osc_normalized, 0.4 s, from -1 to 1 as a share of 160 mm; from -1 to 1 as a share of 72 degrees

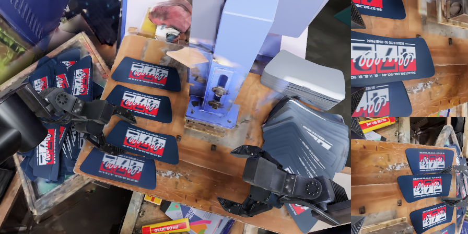R 284 -65 133, 11 63 -77, 99 -11 5, 103. L 347 201 31, -1 -62 -79, -100 6 -3, 82. Camera 171 25 841, 31 7 -95, 23 -97 0

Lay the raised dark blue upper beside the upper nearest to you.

[0.002, -0.016, 0.009, -0.001, -0.001, -0.001, -1.00, 0.096, 0.235, -0.109, -0.016, 0.021, 0.019, -0.40]
